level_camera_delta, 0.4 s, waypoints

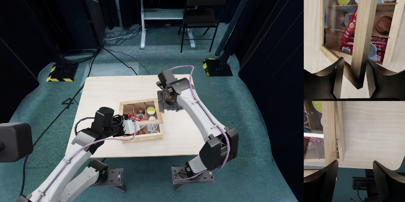R 81 690 410, -3 93 36, 100 0 9, 63. L -147 721 348, 52 65 55, 22 52 -82, 38. Camera 884, -1 83 56, 100 1 0

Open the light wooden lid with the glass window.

R599437490499494499524 L496406572478490466498
